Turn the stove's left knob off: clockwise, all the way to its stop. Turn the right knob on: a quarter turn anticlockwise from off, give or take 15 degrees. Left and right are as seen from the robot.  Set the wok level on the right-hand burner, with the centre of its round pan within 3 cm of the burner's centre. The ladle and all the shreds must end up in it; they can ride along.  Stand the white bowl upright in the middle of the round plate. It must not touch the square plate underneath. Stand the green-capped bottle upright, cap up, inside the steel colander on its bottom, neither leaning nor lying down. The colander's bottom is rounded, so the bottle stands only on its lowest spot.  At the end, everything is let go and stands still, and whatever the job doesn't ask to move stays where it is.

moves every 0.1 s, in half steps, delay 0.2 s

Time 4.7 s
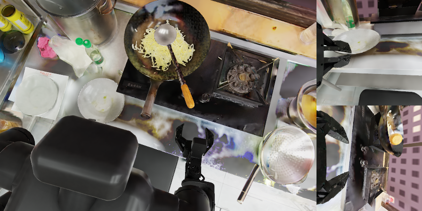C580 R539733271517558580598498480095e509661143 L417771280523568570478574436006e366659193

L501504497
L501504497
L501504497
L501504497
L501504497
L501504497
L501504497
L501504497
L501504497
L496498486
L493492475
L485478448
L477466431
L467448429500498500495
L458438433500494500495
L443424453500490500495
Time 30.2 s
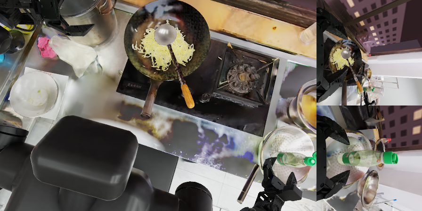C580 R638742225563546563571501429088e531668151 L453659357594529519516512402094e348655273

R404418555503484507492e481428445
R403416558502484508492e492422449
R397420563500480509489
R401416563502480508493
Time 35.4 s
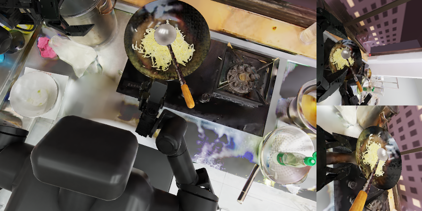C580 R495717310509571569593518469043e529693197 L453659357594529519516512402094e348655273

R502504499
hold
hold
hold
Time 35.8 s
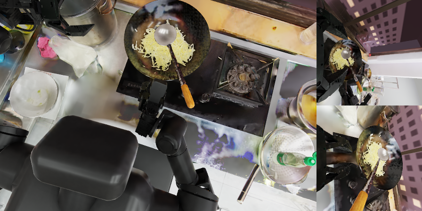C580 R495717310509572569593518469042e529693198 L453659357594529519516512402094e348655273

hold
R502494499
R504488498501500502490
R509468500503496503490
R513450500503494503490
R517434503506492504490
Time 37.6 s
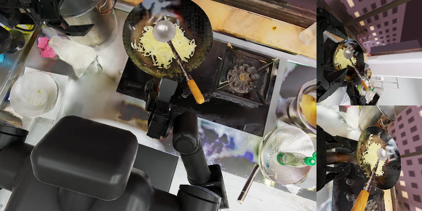C580 R499704308501571570595521477040e537691202 L453659357594529519516512402094e348655273

hold
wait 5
R511500499500502500490
R522500499500504500490
R553500500500510500490
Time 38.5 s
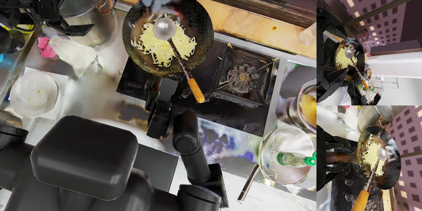C580 R500703309502571570595522476040e538691202 L453659357594529519516512402094e348655273

R576500498500516500490
R600500498499520498490
R613500496499520498490e547478472
R615500491499518498490e554472464
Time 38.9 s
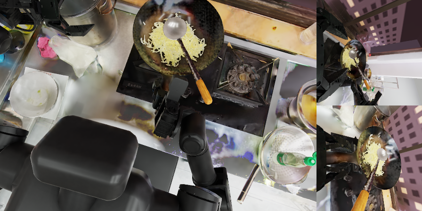C580 R513703310508571570592522468040e542689199 L453659357594529519516512402094e348655273

R614504485499516498490
R614506476497512497490
R614506470497508497490
R614506461
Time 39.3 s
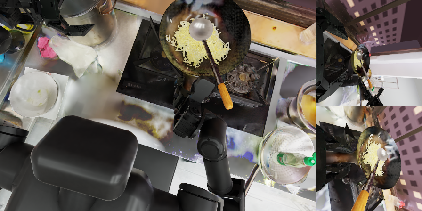C580 R533702308514571569588523459040e551683191 L453659357594529519516512402094e348655273

R615504454
R615508443497500497490
R613508439497498497490
R611506436497496497490
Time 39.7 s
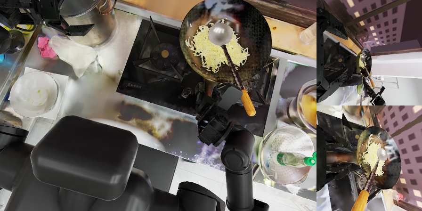C580 R553702301513570570589523460040e558674179 L453659357594529519516512402094e348655273

R613504435497496497490
R616502436499498498490
R617500438499500498490
R603502446500500500490e501460460
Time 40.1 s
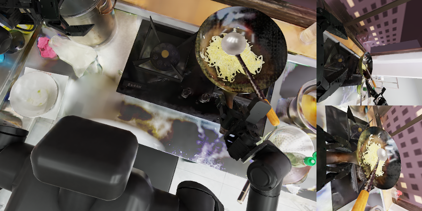C580 R571703289509571570592522466040e560666167 L453659357594529519516512402094e348655273

R588506457e505464467
R556516474502500499490
R534524489
R514516502
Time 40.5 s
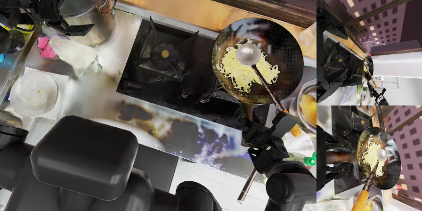C580 R587707279508572568593520468039e559661161 L453659357594529519516512402094e348655273

R505508506504502505490
R506498508503502503490
R511490510504504500490
R514486511506504499490
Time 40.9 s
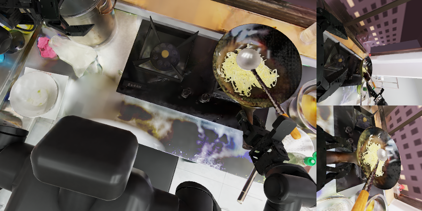C580 R587712278506573568592521468039e558661160 L453659357594529519516512402094e348655273

R512484512506504499490
R509484511507502501490
R509486511
R508488507
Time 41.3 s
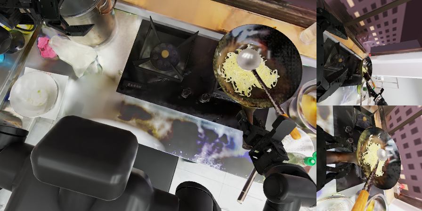C580 R588712278507572569592521468039e558661160 L453659357594529519516512402094e348655273

R508492503
R506496499
R503496501
hold
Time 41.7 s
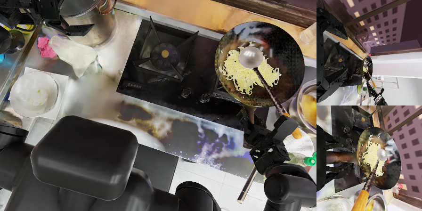C580 R589710279508571570592522467039e558660160 L453659357594529519516512402094e348655273

hold
hold
R498504501
R498510501
R496522500503500501490
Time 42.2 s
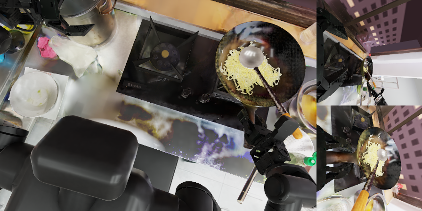C580 R589710279508571570592522468039e558660159 L453659357594529519516512402094e348655273

R492532497503500501490
R491530495
R491524495
R495514498501500502527
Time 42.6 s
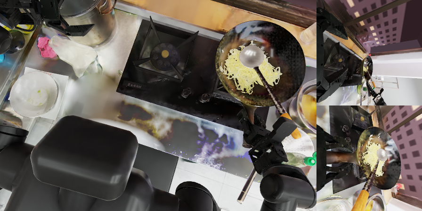C580 R589714279509569571592522468039e556661159 L453659357594529519516512402094e348655273

R496506500501500502527
R496508495498500501524
R486540475488500503510
R487544473486500504500
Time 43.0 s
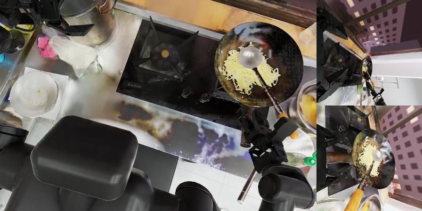C580 R590709283510565576592523469063e555661158 L453659357594529519516512402094e348655273

R487546471486500504500
R489532481491500504500
R491522486495500503500
R496514491
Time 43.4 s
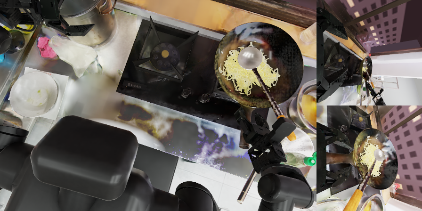C580 R589713281509568573592522468065e555662158 L453659357594529519516512402094e348655273

R497508495
R499504498
hold
hold
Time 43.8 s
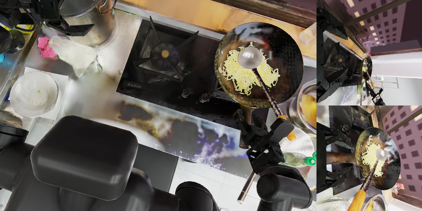C580 R588715280509569572592523468065e555662158 L453659357594529519516512402094e348655273

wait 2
R500490500
R500480500
R503454503505500497500
R503434503509502496500
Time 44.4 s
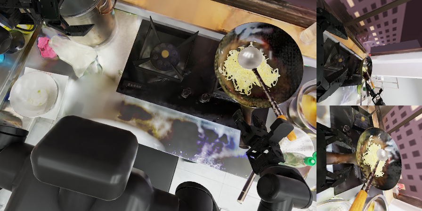C580 R588714279508569572592523468065e555661158 L453659357594529519516512402094e348655273

R478440515505500491500
R451454527499496489500
R411468550499490487494
R392480563497486484494
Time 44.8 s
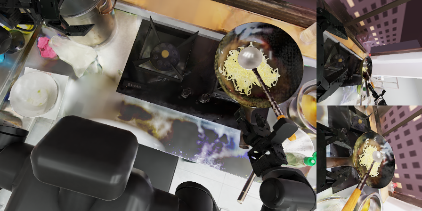C580 R584704281511567573593519468065e556662159 L453659357594529519516512402094e348655273

R379488567495482485488
R382490565494480483490
R392510563493470485490
R405528557495460489494
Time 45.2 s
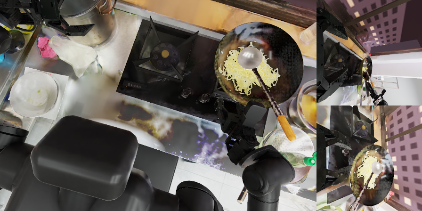C580 R562703292513570570597507476055e562664169 L453659357594529519516512402094e348655273

R429556546493448490500
R438576537492440493500
R451590532490438492500
R452594529490436493500
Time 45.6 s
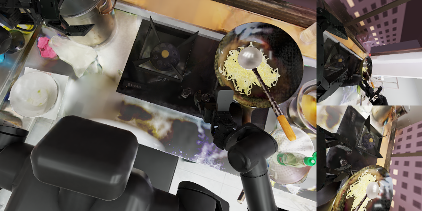C580 R545714302491573568599501512049e572662183 L453659357594529519516512402094e348655273

R455594532490434493500
R455594532490434493500
R466580531493450494500
R474570530497464497500
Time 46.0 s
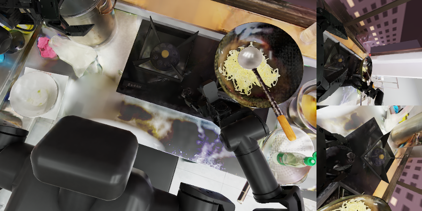C580 R534735306465579550582500557049e577660195 L453659357594529519516512402094e348655273

R485558520500482500500
R494550511
R497534503500500500494
R496522502500500500494
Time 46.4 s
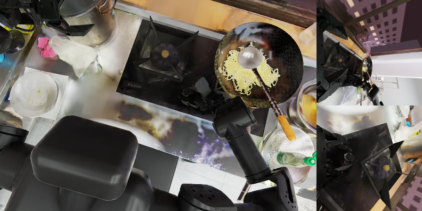C580 R532748309459580543573500569049e576664205 L453659357594529519516512402094e348655273

R496508502502500499488
R496502502501500502488
R496500502501500502488
R499500503500500500488
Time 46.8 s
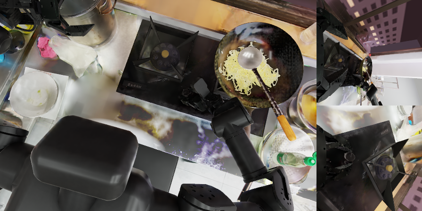C580 R531751309459580543573500569038e574666205 L453659357594529519516512402094e348655273

R502498504502500499488
R502498504502500499494
R502498504502500499494
R502498504502500499494
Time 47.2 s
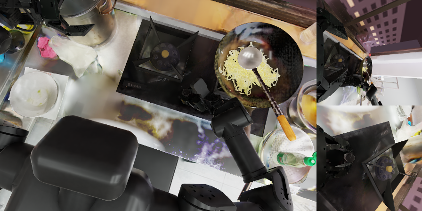C580 R531751309459580543573501569034e574666205 L453659357594529519516512402094e348655273

R502498504502500499504
R502498504
R502498504
R502498504
R502498504
R502498504
R502498504
R502498504502512499500
R503498503502522499500
R504498505500538500500
R504498505500548500500
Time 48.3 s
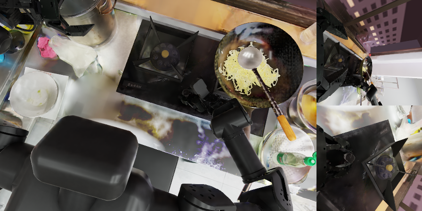C580 R531751309462580547578500563034e572668203 L453659357594529519516512402094e348655273

R504498505502558499500
R504498505502564499500
R504498505501566502500
R503498503501566502500
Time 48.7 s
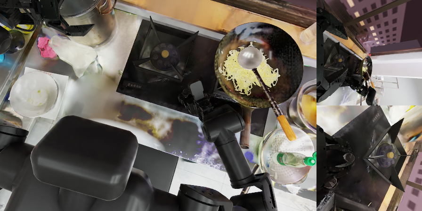C580 R532751310484581557596499528034e562677198 L453659357594529519516512402094e348655273

R503498503501568502500
R503498503503568503500
R503498503503568503500
R504498500502568504500
